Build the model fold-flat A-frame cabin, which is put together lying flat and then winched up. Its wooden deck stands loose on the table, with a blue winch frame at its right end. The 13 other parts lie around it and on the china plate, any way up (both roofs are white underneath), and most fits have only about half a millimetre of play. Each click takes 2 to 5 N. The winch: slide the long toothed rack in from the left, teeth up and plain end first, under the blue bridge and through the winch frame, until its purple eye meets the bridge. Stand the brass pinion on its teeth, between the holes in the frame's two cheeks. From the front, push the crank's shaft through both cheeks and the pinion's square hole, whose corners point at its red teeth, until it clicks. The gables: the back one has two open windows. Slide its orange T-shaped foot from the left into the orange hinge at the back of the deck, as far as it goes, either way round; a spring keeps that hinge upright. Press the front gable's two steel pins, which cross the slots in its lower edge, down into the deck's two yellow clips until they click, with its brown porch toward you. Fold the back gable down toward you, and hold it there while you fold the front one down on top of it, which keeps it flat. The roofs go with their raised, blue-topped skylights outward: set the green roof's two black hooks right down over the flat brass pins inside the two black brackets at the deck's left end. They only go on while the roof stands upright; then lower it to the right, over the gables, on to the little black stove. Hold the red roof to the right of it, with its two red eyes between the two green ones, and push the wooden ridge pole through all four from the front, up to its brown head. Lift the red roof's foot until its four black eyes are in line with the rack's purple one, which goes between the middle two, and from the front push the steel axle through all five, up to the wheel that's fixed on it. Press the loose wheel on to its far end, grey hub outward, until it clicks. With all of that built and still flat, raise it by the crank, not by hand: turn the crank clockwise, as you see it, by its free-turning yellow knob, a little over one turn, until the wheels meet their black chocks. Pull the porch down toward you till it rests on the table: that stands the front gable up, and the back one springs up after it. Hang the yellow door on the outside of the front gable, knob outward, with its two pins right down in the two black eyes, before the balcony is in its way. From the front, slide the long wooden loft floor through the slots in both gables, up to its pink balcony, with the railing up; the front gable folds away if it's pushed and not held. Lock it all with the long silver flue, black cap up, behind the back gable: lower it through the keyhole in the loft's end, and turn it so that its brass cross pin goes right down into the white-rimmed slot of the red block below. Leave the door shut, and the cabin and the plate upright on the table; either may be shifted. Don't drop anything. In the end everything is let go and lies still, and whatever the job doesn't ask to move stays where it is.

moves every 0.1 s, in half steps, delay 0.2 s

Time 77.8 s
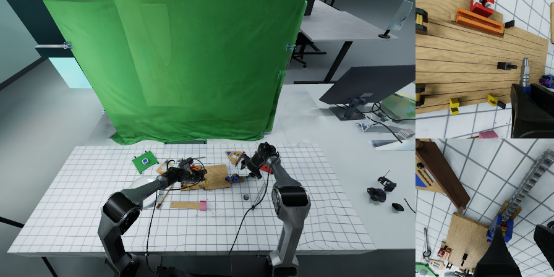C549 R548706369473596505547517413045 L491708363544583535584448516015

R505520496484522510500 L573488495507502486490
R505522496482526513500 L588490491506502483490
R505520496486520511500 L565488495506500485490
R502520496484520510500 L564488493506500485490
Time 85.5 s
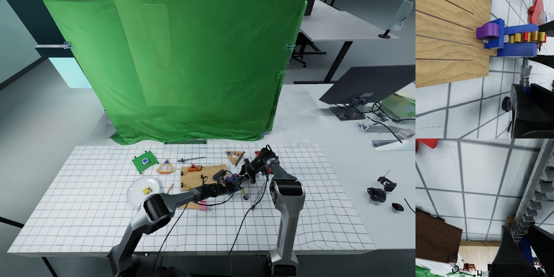C549 R545719369458591497512502401028 L538713353567565536567426508015

R500512496
R500512496
R500512496
R500512496
R500512496
R500512496 L502502496
R500512496 L502502496
R500512496 L502502496
R500512496
R500512496
R500512496
R500512496
R500512496
R500512496
R500512496
R500512496
R500512496
R500512496
R500512496
R500512496 L499500506
R500512496 L495500513
R500512496 L496498512
R500512496 L496496516
R500512496 L498494517
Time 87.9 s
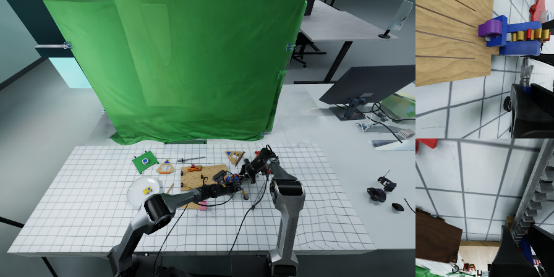C549 R545719369458591497512502401028 L538714352567565536567426508015

R500512496 L499492520
R500512496 L496492521
R500512496 L495494522
R500512496 L493494526
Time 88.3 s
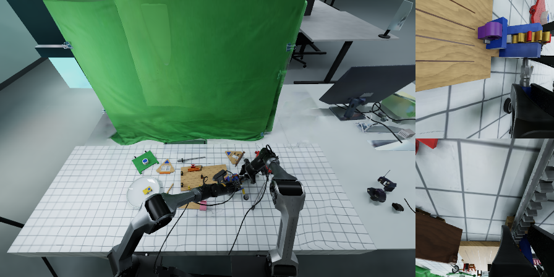C549 R545719369458591497512502401028 L538715353567565536567426509015

R500512496 L493492526
R500512496 L492492525
R500512496 L492490525
R500512496 L490490524
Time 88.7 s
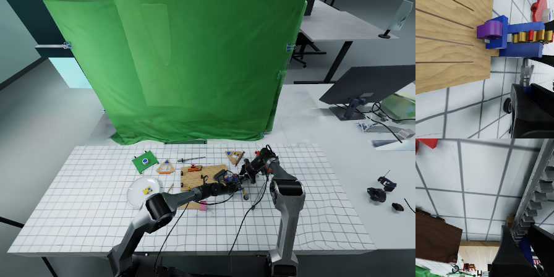C549 R545719369458591497512502401028 L539715353567566534567426509015

R500512496 L490490524
R500512496 L492490525
R500512496 L490490524
R500512496 L491492522
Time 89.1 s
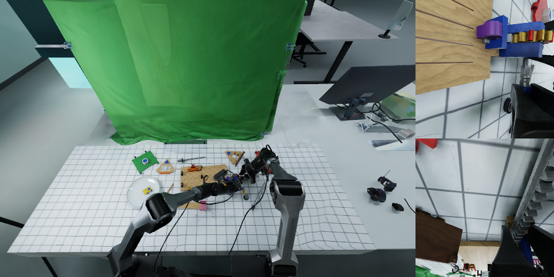C549 R545719369458591497512502401028 L539715353567566533567427509015

R500512496 L493492521
R500512496 L493492521505496498490
R500512496 L493494519
R500512496 L494494520
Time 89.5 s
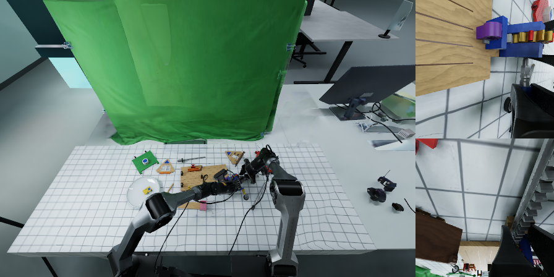C549 R545719369458591497512502401028 L539715353568566532568427508015

R500512496 L494494517
R500512496 L494492517503494499490
R500512496 L494494517503494499490
R500512496 L494492517502494496490
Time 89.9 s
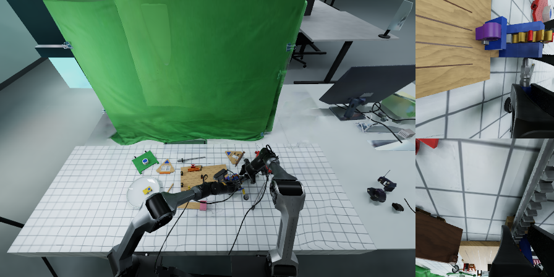C549 R545719369458591497512503401028 L539715353568566532568427507015

R500512496 L494494517
R500512496 L494494517
R501512494 L494494515
R501512494 L494494515
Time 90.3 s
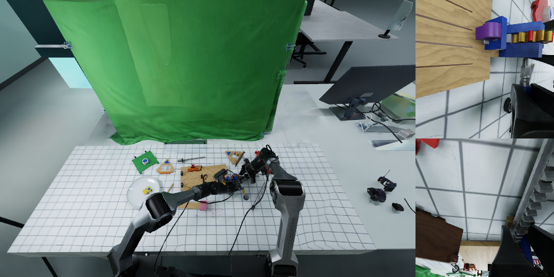C549 R545719369458591497512503401028 L539715354568566532567427508015

R501512494 L494494515
R499512493 L494494515
R499512493 L495494513
R499512493 L495496513
R501512494 L494496511
R501512494 L494496511
R499512493 L494496511
R499512493 L494496511
R499512493 L494496511
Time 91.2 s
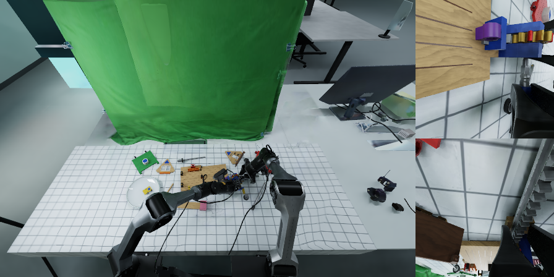C549 R545719369458591498512503401028 L539715354568566532567426507015

R500512491 L495496509
R500512491 L495496509
R500512491 L495496509
R500512491 L495496509
R500512491 L495496509
R500512491 L497494501
R500512491 L499494493
R500512491 L499494488
R500512491 L499494484
R500512491 L499492479
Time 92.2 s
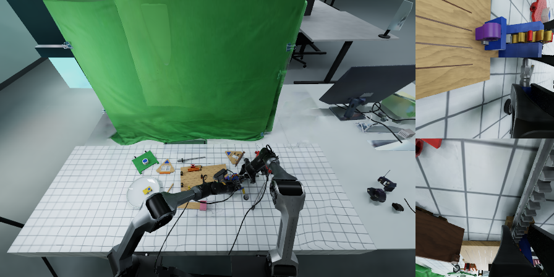C549 R545719370458591498512504401028 L539715354568565534568427507015

R500512491 L501492476
R499512493 L503494481
R499512493 L503494486
R499512493 L504494488
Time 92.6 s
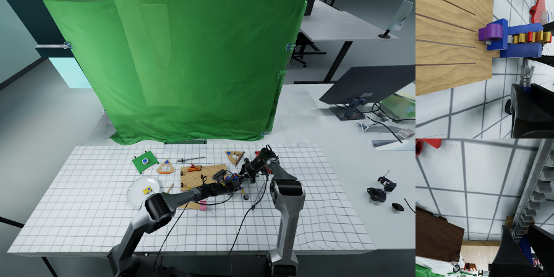C549 R545719370458591498512504401028 L538715354567565536567427507015

R500512491 L502494492
R499512493 L503494495
R499512493 L503494499
R499512493 L502494501
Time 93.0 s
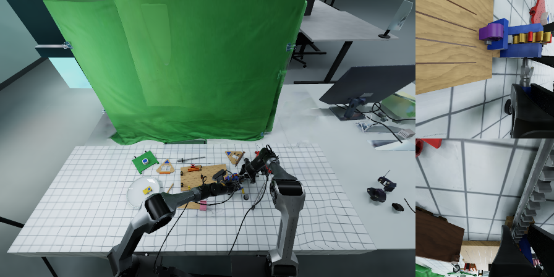C549 R545719370458591498512504401028 L538715354567565536567426508015

R499512493 L503494504
R499512493 L501494507
R499512493 L502494510
R499512493 L502494510
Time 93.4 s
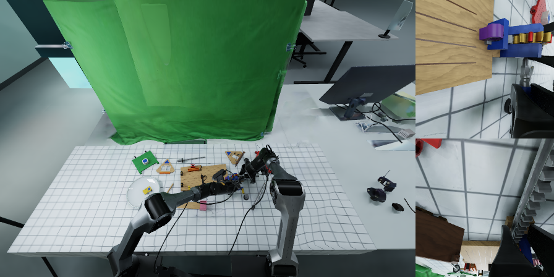C549 R545719370458591498512504401028 L538715354567565535567426508015

R500512491 L502494510
R500512491 L501494507
R500512491 L501494507
R500512491 L501496507
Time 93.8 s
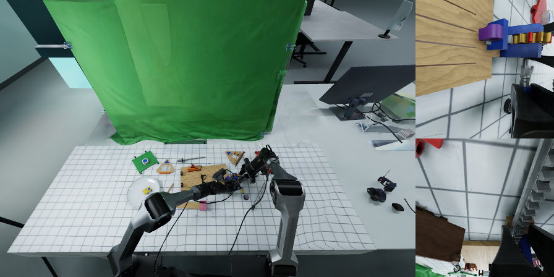C549 R545719370458591499512504401028 L538715354568566534567426508015

R500512491 L501496507
R500512491 L501494507
R500512491 L501494507
R500512491 L501496507
R500512491 L501496507
R500512491 L501496507
R500512491 L501494507
R500512491 L501494507
R500512491 L504494497
R500512491 L506492488
R500512491 L506492483
R500512491 L507492477
R500512491 L507490477
R500512491 L507490477
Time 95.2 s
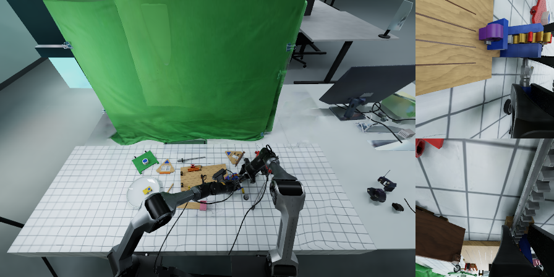C549 R545719370458591499512504401028 L538715354567565535567426509015

R500512491 L510492476
R500512491 L513496475497506501490
R500512491 L517504464495510502490
R500512491 L516504465493508501490
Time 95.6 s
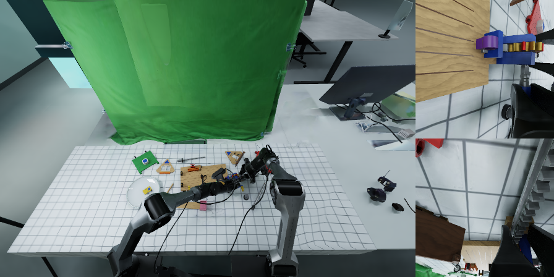C549 R545719370458591499512504401028 L537713356567564539566426508015

R500512491 L513504466495508502490
R500512491 L510504467493508501490
R500512491 L508504466493508501490
R500512491 L508504466493510501490
R500512491 L511504465493510501490
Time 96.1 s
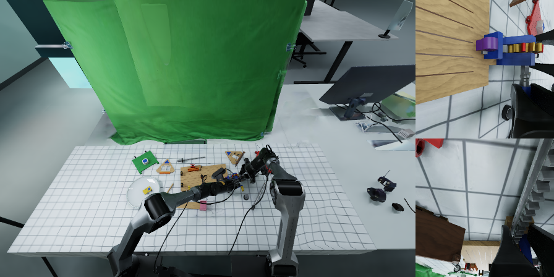C549 R545719370458591499512504401028 L537713357566564539567426508015

R500512491 L513504466493510501490
R500512491 L513502466493508501490
R500512491 L512500468493508501490
R500512491 L512502468493508501490
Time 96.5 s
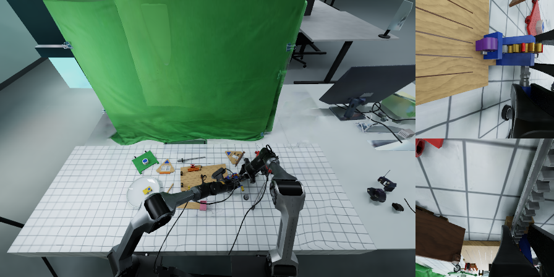C549 R545719370458591499512504401028 L537713357567563539566425508015

R500512491 L509506469493508501490
R500512491 L510506472493508501490
R500512491 L509504473493508501490
R500512491 L510504476492508503490
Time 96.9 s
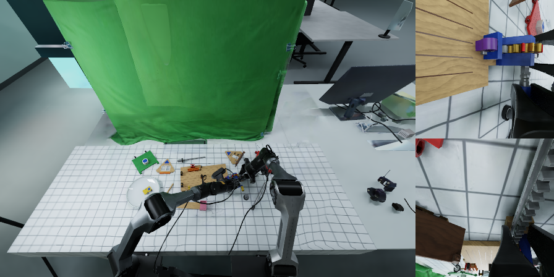C549 R545719370458591499512504401028 L537713357567563539566426507015

R500512491 L508504480492508503490
R500512491 L509504482493508501490
R500512491 L508504484495508502490
R500512491 L506504483493508501490
